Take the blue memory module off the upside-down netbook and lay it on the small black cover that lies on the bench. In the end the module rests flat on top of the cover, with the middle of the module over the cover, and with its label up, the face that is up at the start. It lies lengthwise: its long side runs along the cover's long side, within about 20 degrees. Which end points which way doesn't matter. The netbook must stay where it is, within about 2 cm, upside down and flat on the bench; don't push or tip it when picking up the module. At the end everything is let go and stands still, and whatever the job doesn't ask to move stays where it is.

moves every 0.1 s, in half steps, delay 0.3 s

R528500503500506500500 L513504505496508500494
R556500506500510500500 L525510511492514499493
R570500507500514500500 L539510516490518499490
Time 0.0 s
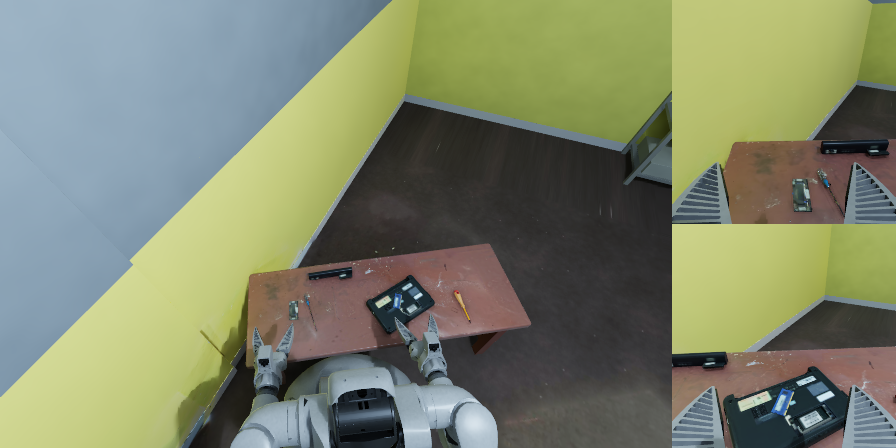C551 R565790376490539591599500510119e563734216 L437785365491536593600500510119e451734203

R570502507500514500500 L546510521488522499494
R572502508500514502500e509522509 L550508523488522501500
R542502504500510502500e520512504 L530500517494514501500
R542502506500508500500 L532502518494514501494
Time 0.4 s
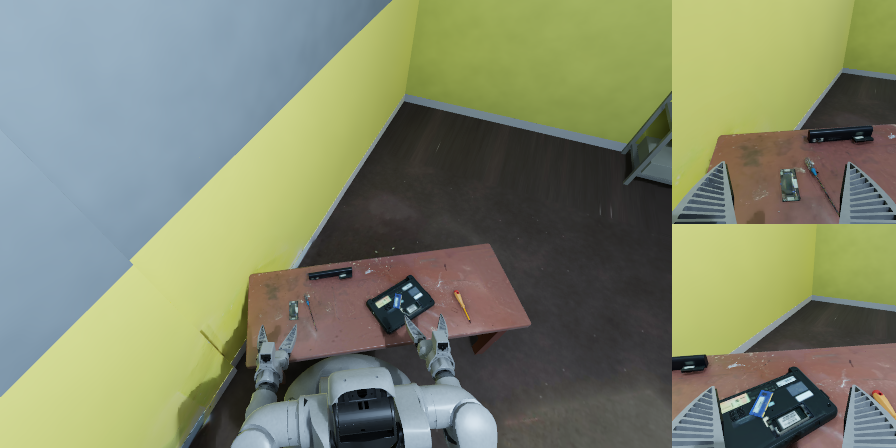C551 R576790377497539592600500503119e561736217 L443788367501543590600500500107e447738205

R557502508500512500500 L548510519490518501494
R572502508500514500500 L556510524488522501500
R544500505500510500500e515514508 L534502520494514501500
R532500505500508500500e522508504 L538500524494514503494
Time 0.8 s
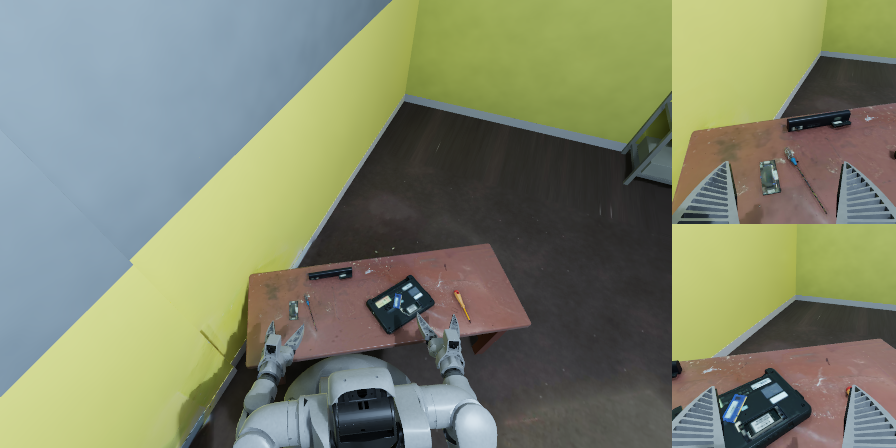C551 R588790379504539592600500495119e563740218 L450791370510550586599500488101e439748213

R536502506500506502500 L558512524490520503494e441566602
R544502505500508500500 L565510531489522505500e440568628
R532502503500506500500 L559512532489518507494
R526500503500506502500 L556512536493518505494
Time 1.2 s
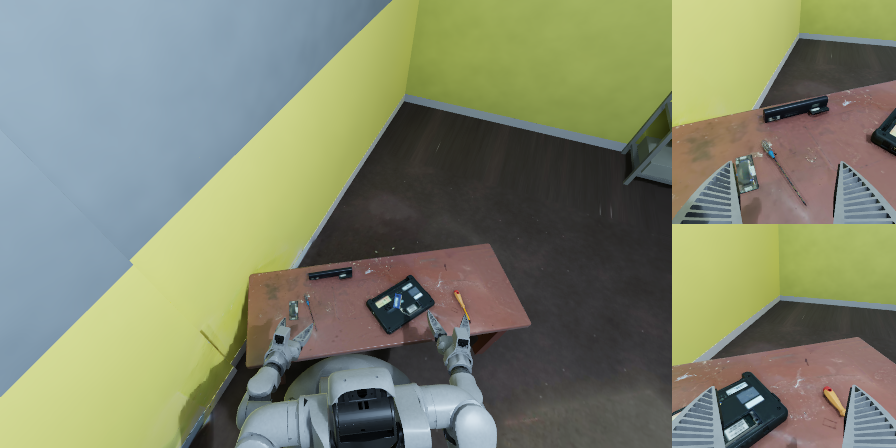C551 R598790380511539591599500488119e565743220 L460794373520557580597499476095e430760227

R514502501e518500500 L530504523493510505500
R514500501e520498498 L530508521489508509500e390470623
R510500501 L520508518489506509500e403466616
R504502500 L535514526489508511494e416474646
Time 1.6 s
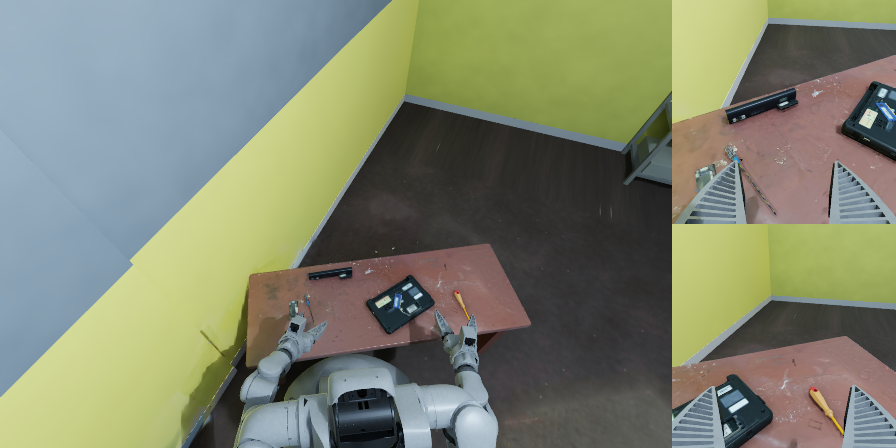C551 R604790380515539591599501484119e565746222 L473797378530562573593498463087e419768248

L549516533487510513494e440482669
L554516544489510513500e465488677
L532508544493508511500e474482634
L525500549497504510494e465456619
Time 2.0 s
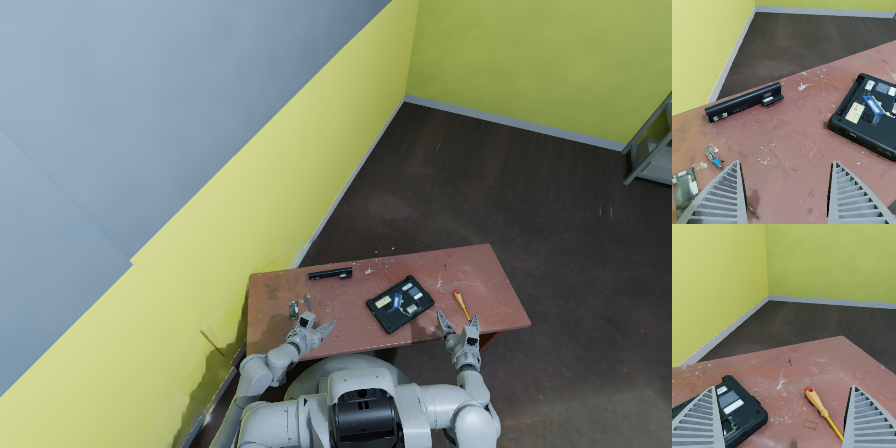C551 R606790380515539591599500483119e568746222 L482800379533567567591497458082e407765265

Re512494497 L546506539495504508494
Re515494496 L541504549497502508500e434348666
L504490555503498508500
L511486564503496508494e490372628
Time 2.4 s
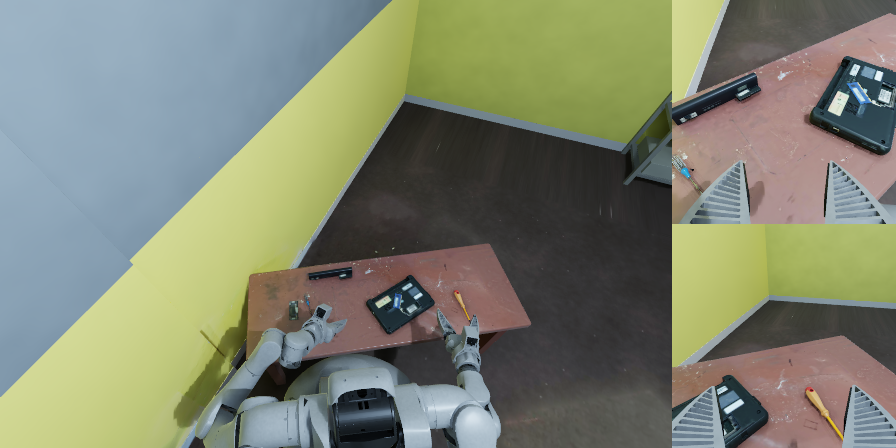C551 R605790380515539591599501483119e568746222 L495805382535574558587497451076e400759292

L543498549499498506493e522358655
L549488570501496508500e556332677
L533482570503496506500e557356641
L538482576505494509494e581366629
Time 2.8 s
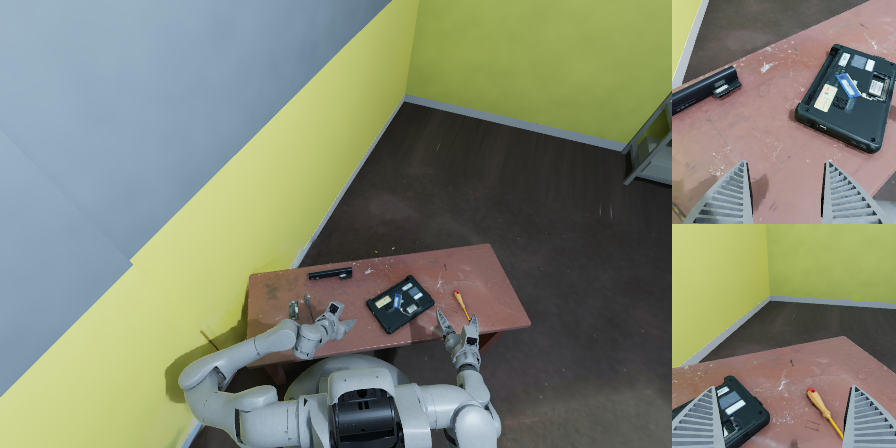C551 R605790381515539591599501484119e569746221 L504810385534578553586498449069e395736318

L552480578505496507494e597394611
L569478570508498505500
Re512494497 L551492534
Re514494498 L552500526500500502494
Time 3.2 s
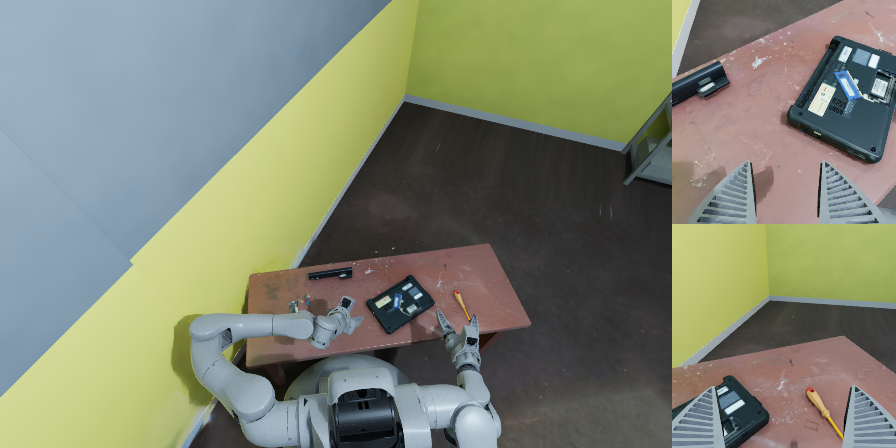C551 R605790380515539591599501483119e570745221 L512813391530581551587499450062e406716342

L556514526496496504494
L567516527496494504500e596478538
L548508519
L550506521500496500494
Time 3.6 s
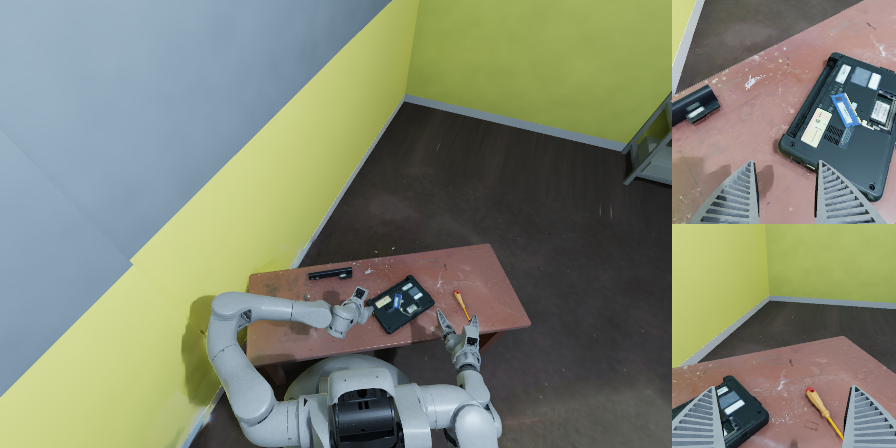C551 R605790380515539591599501483119e571745221 L523813399527581551588502452056e421708353

L556518522498494502494e583488517
L568520523498492502500e599488517
L552506520
L550510517498494502494
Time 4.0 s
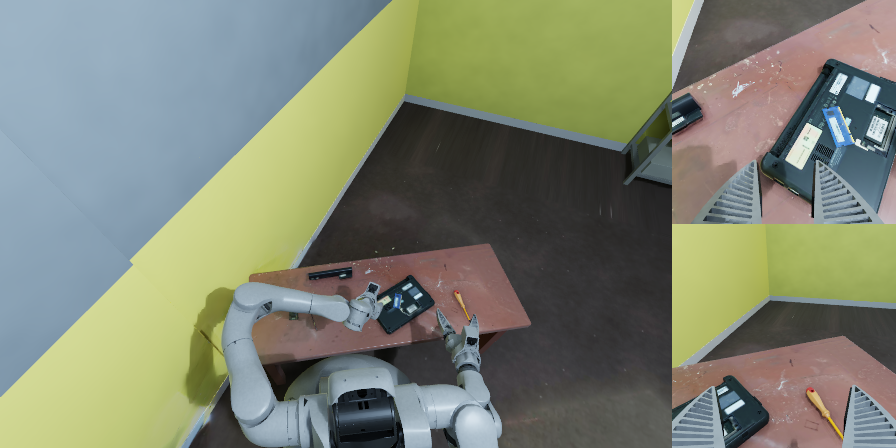C551 R605790380515539591599501483119e571745221 L533816404524583551589502455050e436706358

Re512494497 L556522520496490502494e589498499
Re514492498 L568526519498490502500e601500493
L550510517502494500500
L545514513500494500500
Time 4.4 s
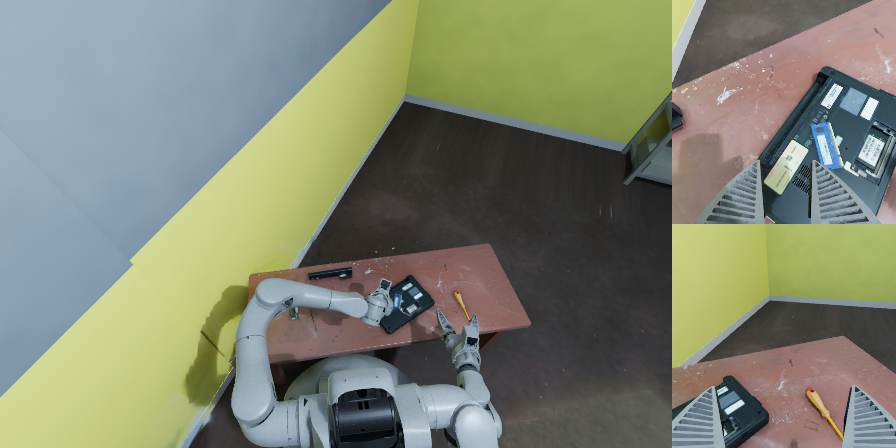C551 R605790380515539591599501483119e571744221 L543820408519584550592503460044e452705360

L539524510498490500500e570502483
L542524506498492500500e572496482
L535506512
L525508509500496500500
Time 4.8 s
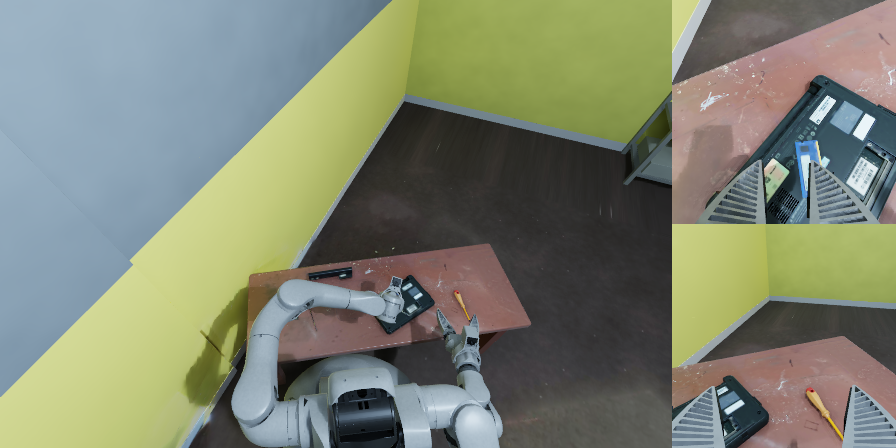C551 R605790380515539591599501483119e573744221 L552824412515585551594503466042e467706358

L516516504
L514518498498496500500
Re512494497 L512516497e532500487
Re514494498 L510514497e530496487
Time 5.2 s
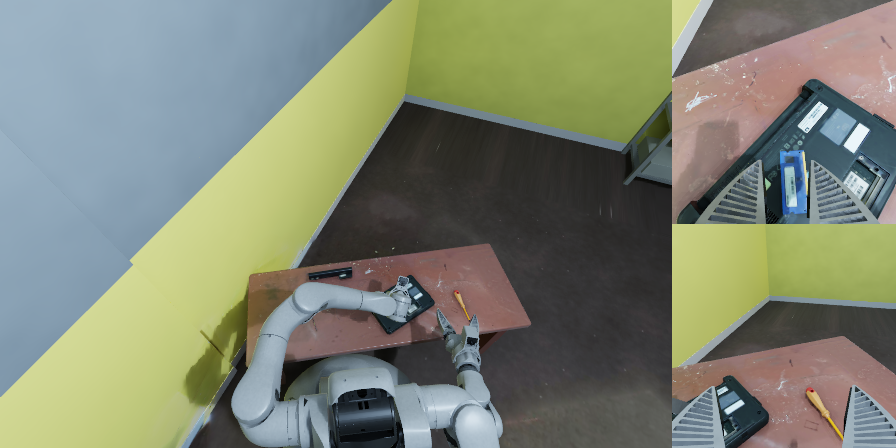C551 R605790380515539591599501483119e573744220 L558826415514584552595503470042e477707355

L511500507502498500500
L506504505
L504510500
L502514498
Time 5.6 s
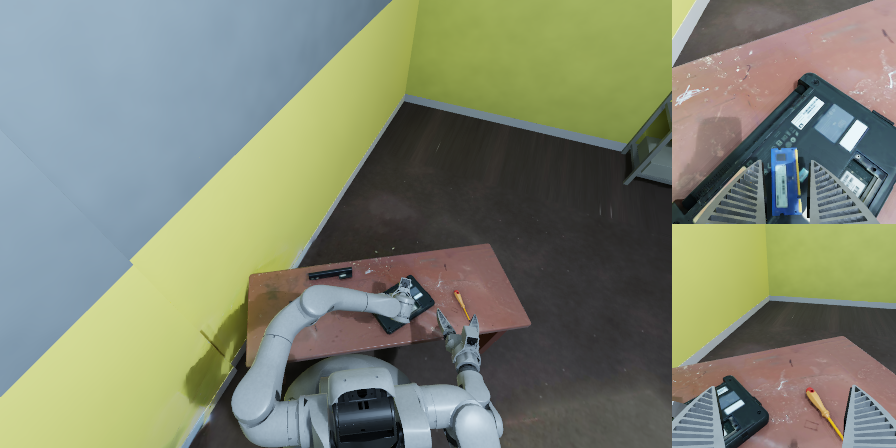C551 R605790380515539591599501483119e575743220 L561829414513585551596503471042e481708353

L502510496
L500506496
hold
hold
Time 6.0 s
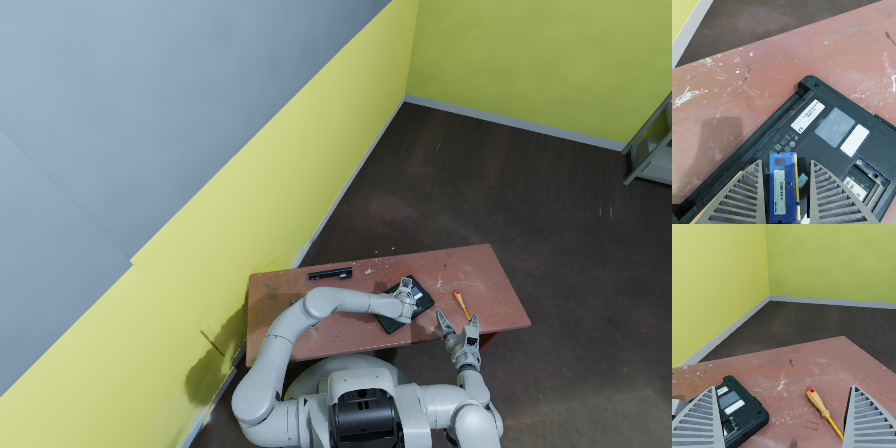C551 R605790380515539591599501483119e575743220 L561830415512585552596503472042e483709352

hold
L500504496500498500500
L498506496500496500500
L496506498
L494508497500494500500
L496504500
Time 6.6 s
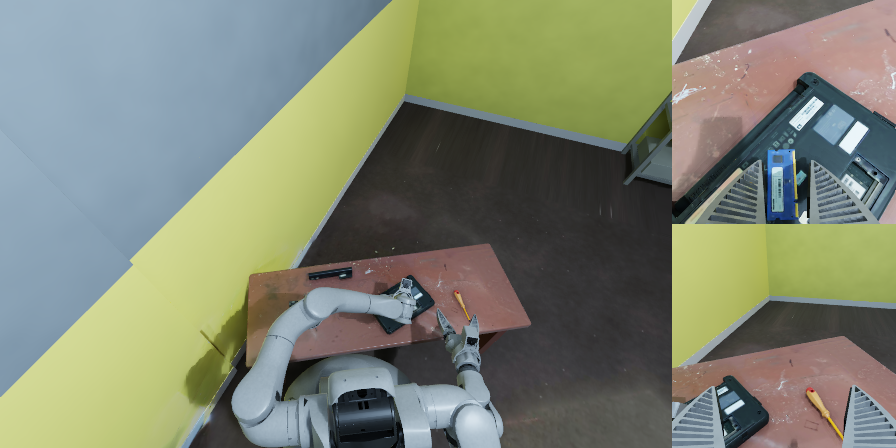C551 R605790380515539591599501483119e575743220 L561831415512585552596503473042e484709352

hold
hold
hold
hold
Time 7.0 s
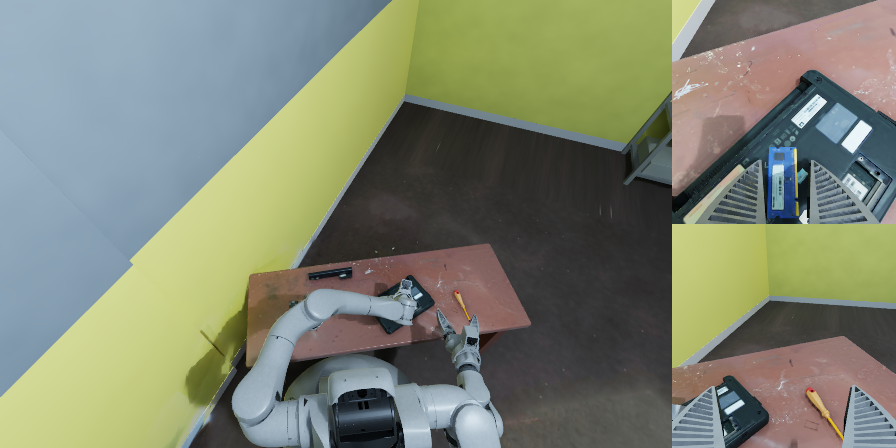C551 R605790380515539591599501483119e575743220 L561832414511585552597503475042e484710352

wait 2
L498502498
L496504498
L494506497
L494506497
L496504498
hold
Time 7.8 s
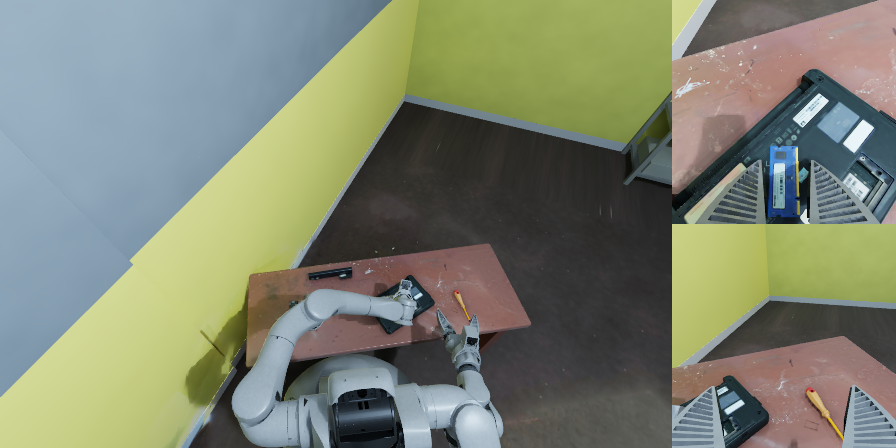C551 R605790380515539591599501483119e575743220 L560832414510585552597503476042e484710352

hold
hold
L500500502
L502500504
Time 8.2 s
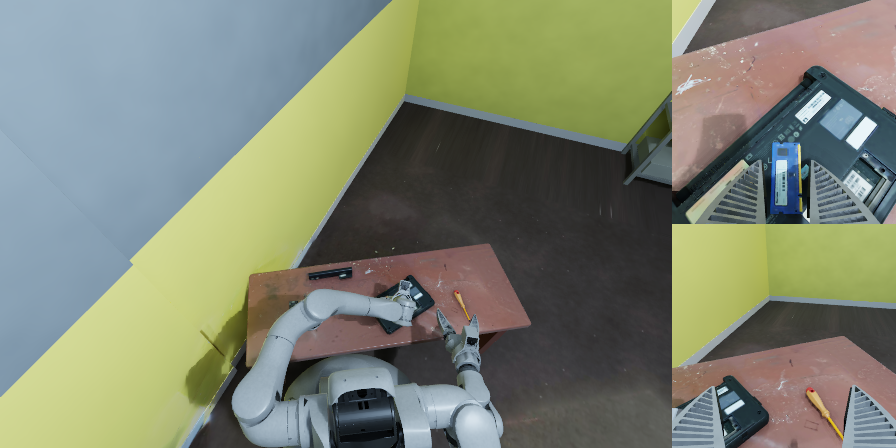C551 R605790380515539591599501483119e575743220 L560833414510585552597503476042e484711352

L502502504
hold
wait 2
L504500500500502500495
L504500500500502500495
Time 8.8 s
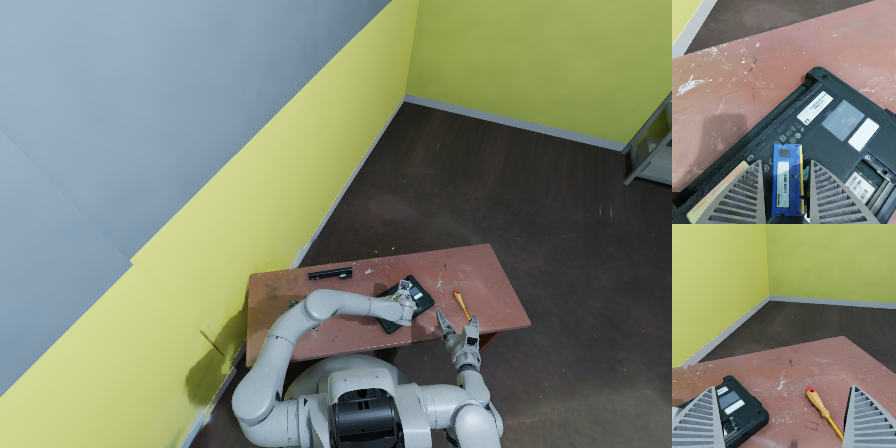C551 R605790380515539591599501483119e575743220 L560833414510585552597503476042e484711352

L502500498500502500495
L502500498500502500495
L502500498500500500495
L502500500500500500495
L502498500500500500495
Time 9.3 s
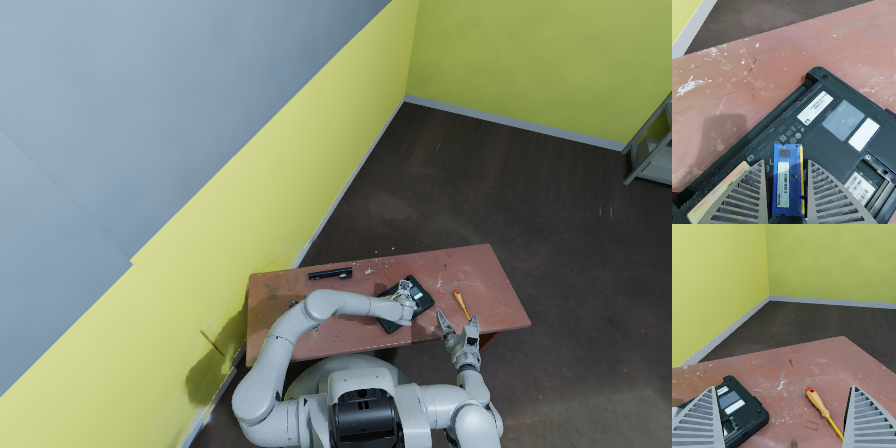C551 R605790380515539591599501483119e575743220 L560833414510585552597503476036e484711352

L500498500500500500495
L500500500500500500495
L500500500500500500495
L500500500500500500495
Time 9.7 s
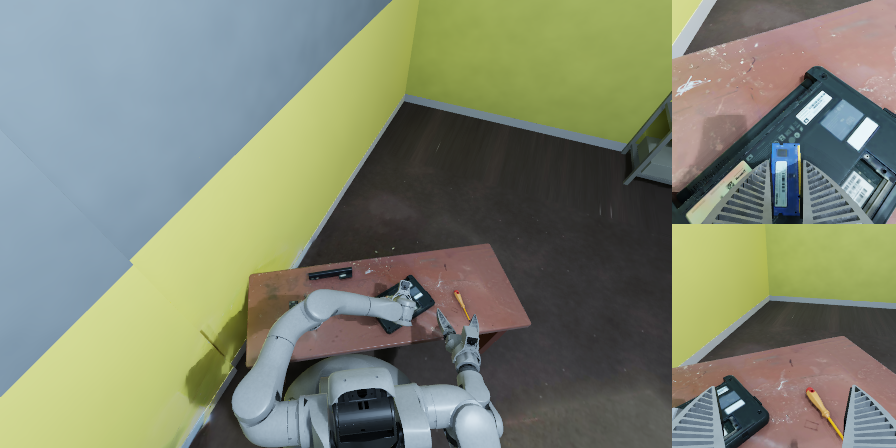C551 R605790380515539591599501483119e575743220 L560833414510585552597503476027e484711352

L500500500500500500495
L500500500500500500495
L500500500500500500509
hold
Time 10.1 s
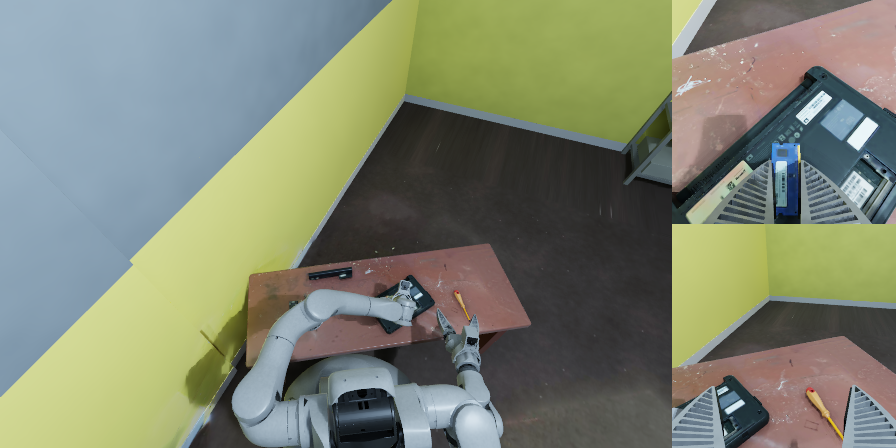C551 R605790380515539591599501483119e575743220 L560833414510585552597503476023e484711352

hold
hold
L500492500
L500484500
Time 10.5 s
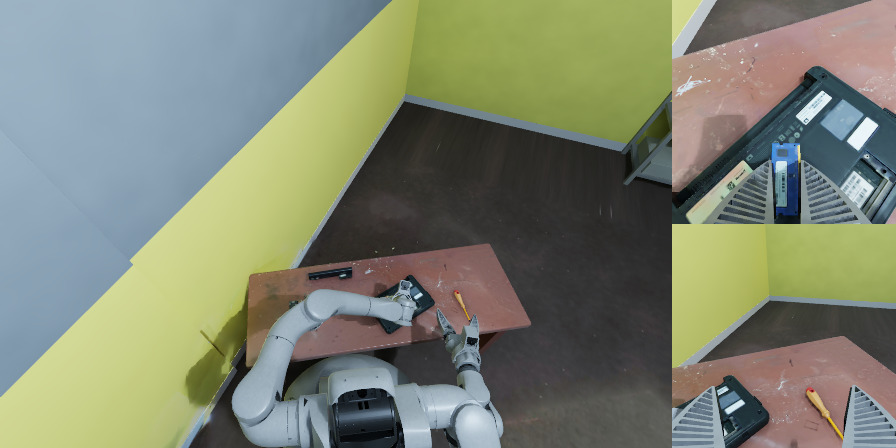C551 R605790380515539591599501483119e575743220 L560833414510585552597503476023e484711352

L492474501
L482468500
L458474502500496500500
L438484501500492500500
L425492502500492498500e454464517
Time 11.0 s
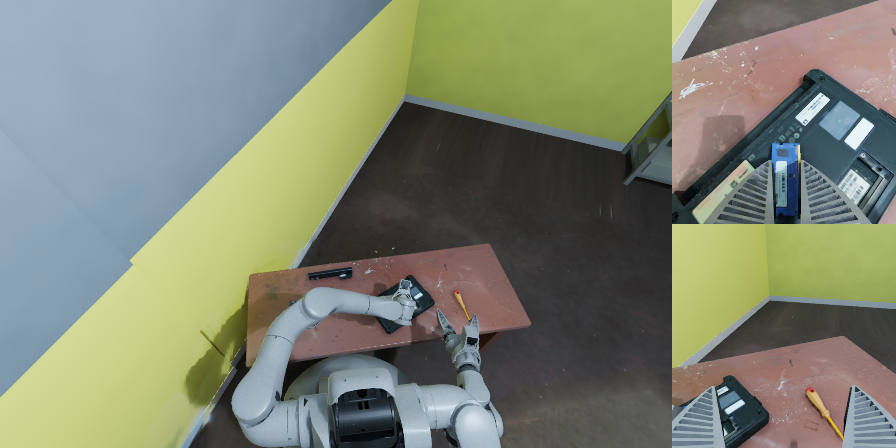C551 R605790380515539591599501483119e575743220 L559830413510585552597503475023e482708353

L423494502500492498500e456460515
L441486506502494498500
L441492502500494500500
L430498501500492500500
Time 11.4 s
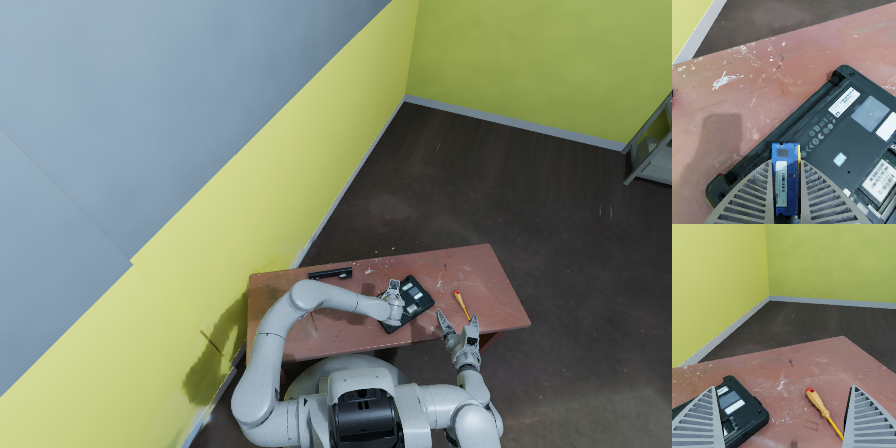C551 R605790380515539591599501483119e575743220 L547828412509585552598503479023e473703357

L437496503500492500500e476466503
L437494503500494500500e482460500
L437488505502494498500
L441492504500494498500
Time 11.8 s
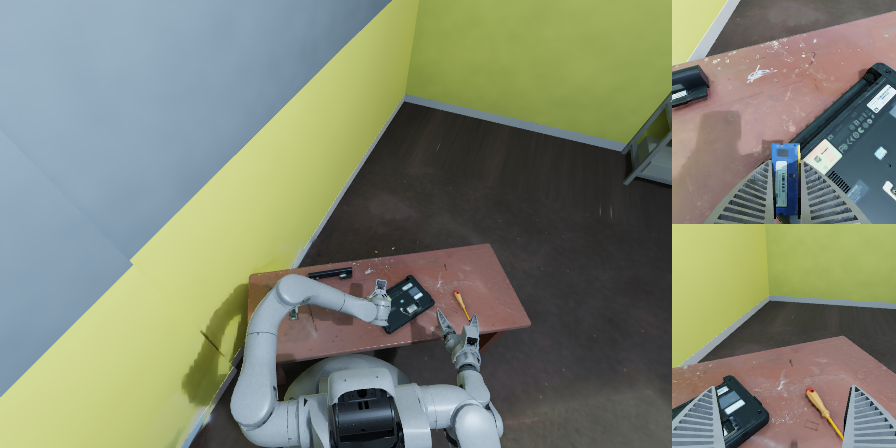C551 R605790380515539591599501483119e575743220 L534828411506585552599503483023e465699359

L441494502500494498500
L433494503502494498500e478466498
L443496502502494498500e492462495
L447488506502494498500
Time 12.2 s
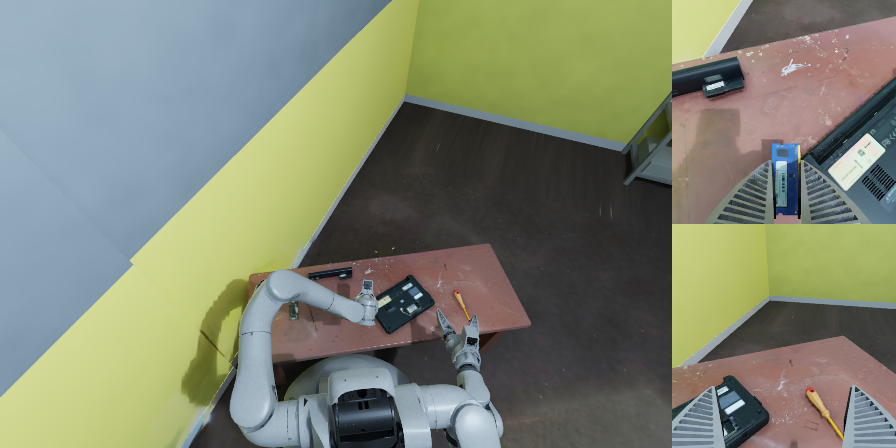C551 R605790380515539591599501483119e575743220 L521828411504586551599503487023e459693359

L438492501500494498500
L439494502500494500500
L443492502502494498500e478476496
L438494501502494498500e477476493
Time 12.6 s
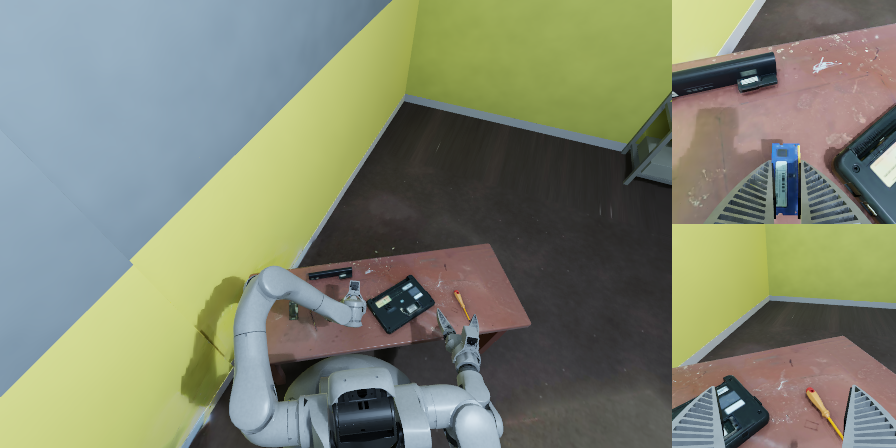C551 R605790380515539591599501483119e575743220 L509828410503586552600502491023e455688359

L443492502500494498500
L443494502500494498500
L436494501502492498500
L445494502502494498500
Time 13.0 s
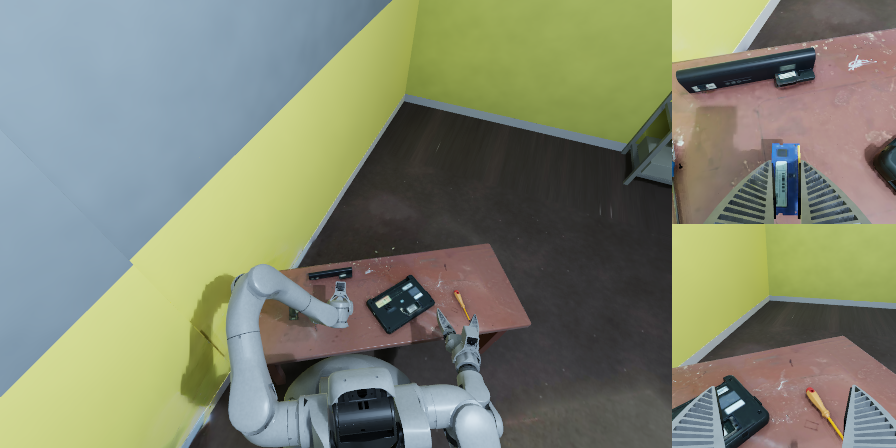C551 R605790380515539591599501483119e575743220 L496828409501586552600502495023e448685358

L445494502500494498500
L435494503
L443494502502496500500
L446494500502494500500
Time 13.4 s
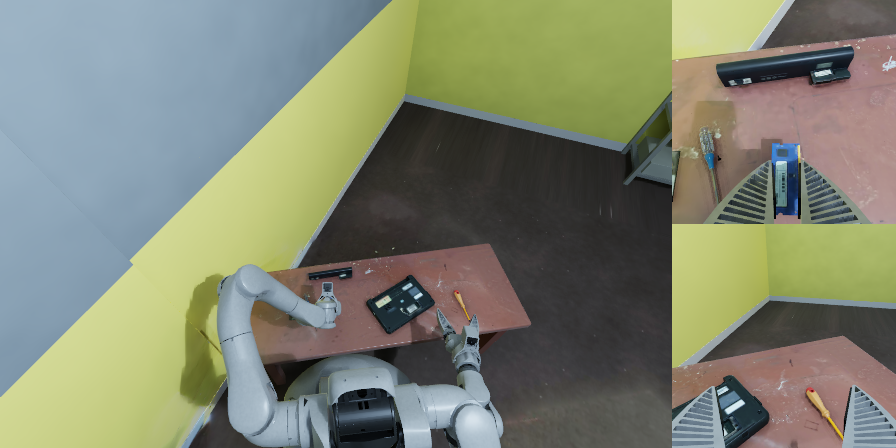C551 R605790380515539591599501483119e575743220 L483828409499586551600501500023e441683357

L438494501500494498500
L445494502
L445494502502496498500
L438496499502494498500
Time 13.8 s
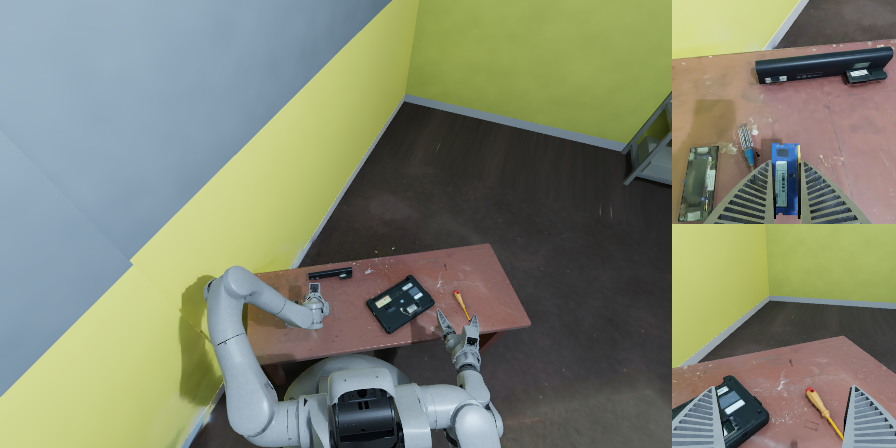C551 R605790380515539591599501483119e575743220 L470828408497586551600502504023e434681355

L445494502
L447498504502496498500e442506476
L441504502e434512473
L448510495498494500500
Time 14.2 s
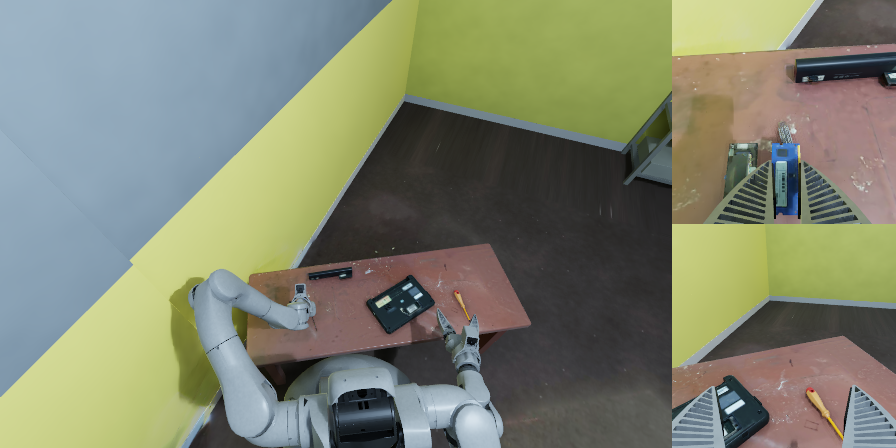C551 R605790380515539591599501483119e575743220 L457828407495586551600501507023e426679352

L468520499
L477526504
L480528500e469536491
L492526501e467538490
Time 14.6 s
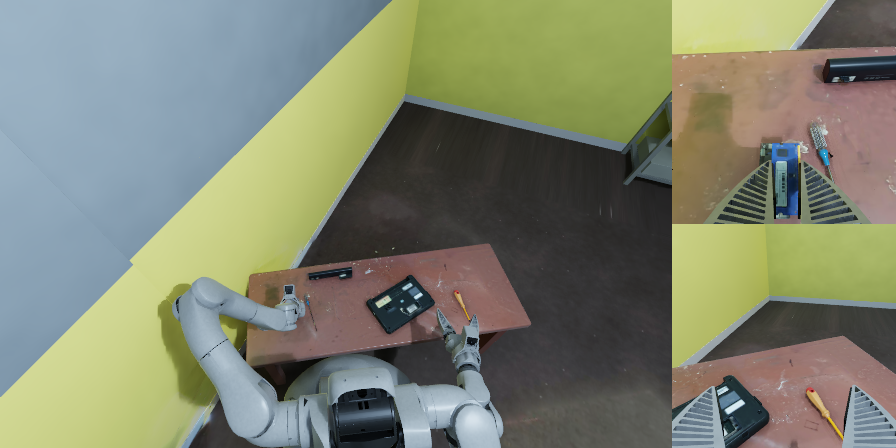C551 R605790380515539591599501483119e575743220 L447829407494586551600501510023e417681348

L490528495
L494524495
L500516502
L502512504e485522494
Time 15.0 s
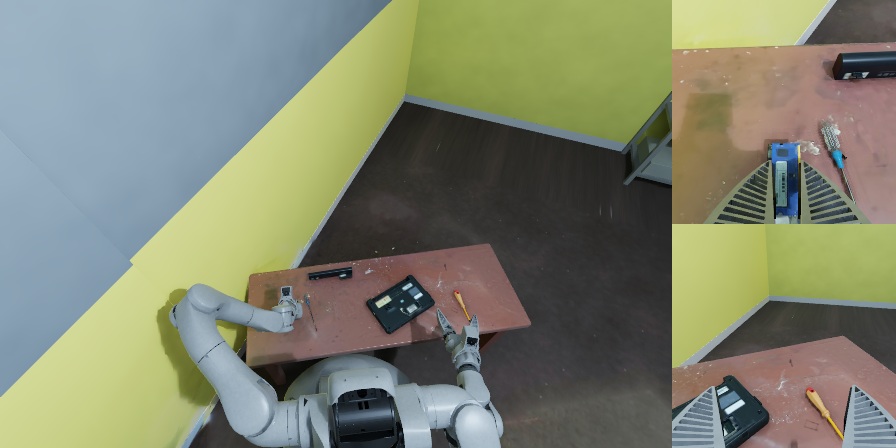C551 R605790380515539591599501483119e575743220 L444834407495586551600500510023e413686347

L504510504e481524492
L494516495
L498512500
L500508502
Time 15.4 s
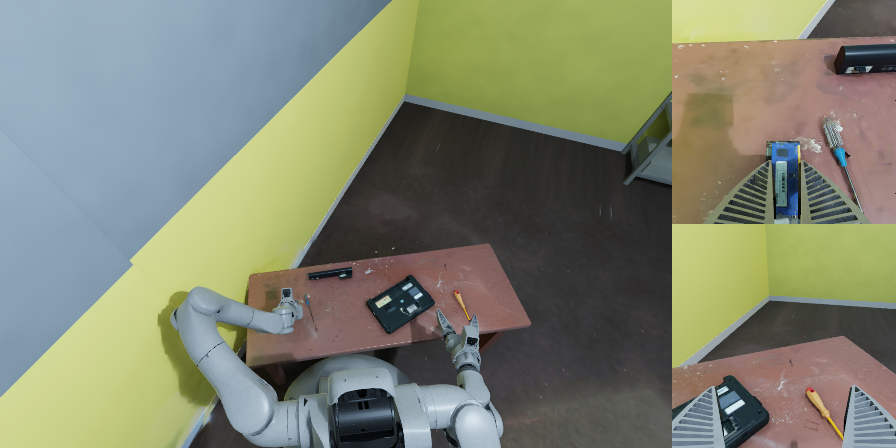C551 R605790380515539591599501483119e575743220 L444837407495586551600500509023e412690347

L502506502
L502502504e490512495
L503500506e488510495
L496502500
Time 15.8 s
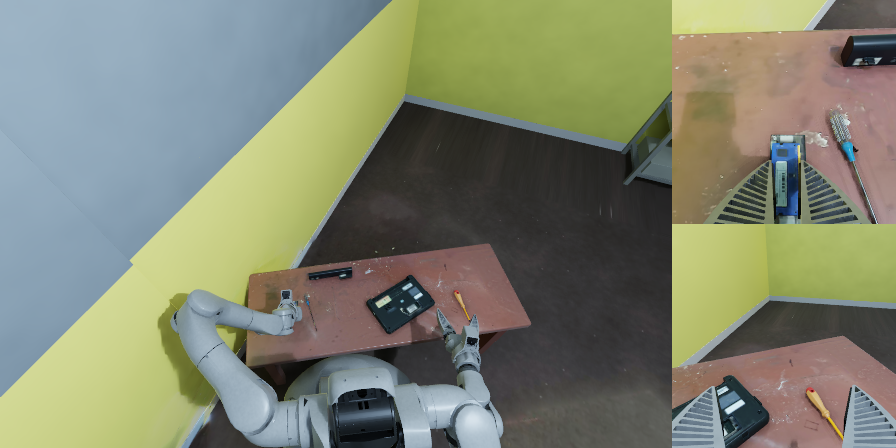C551 R605790380515539591599501483119e575743220 L443840406494586550599501510023e411692346

hold
hold
hold
hold
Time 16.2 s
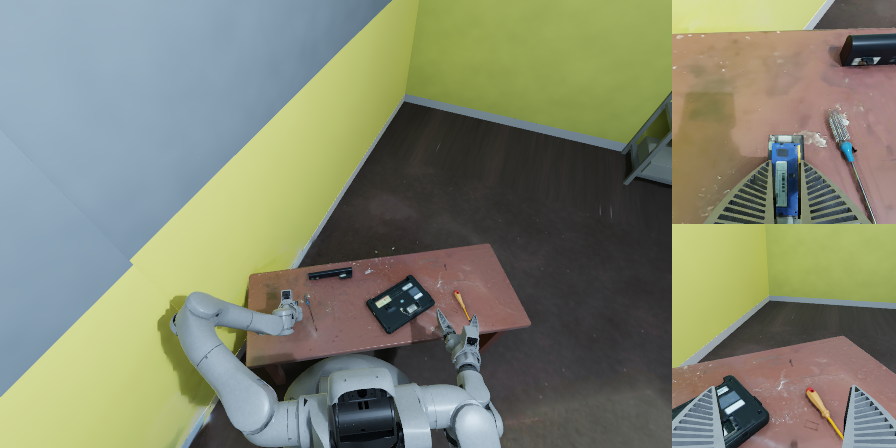C551 R605790380515539591599501483119e575743220 L444840407495586551599500510023e410694346

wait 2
L500500500500500500514
L500500500500500500514
L500500500500500500508
hold
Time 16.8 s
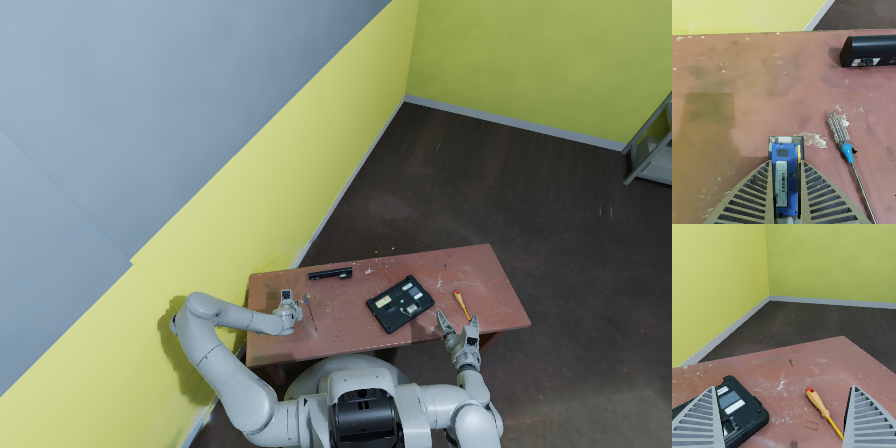C551 R605790380515539591599501483119e575743220 L444840407495586551600500510026e410694346

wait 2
L500494500
L500486500
L502470500500500500506
L500460498500498500506
L498452498500498500519e476470475
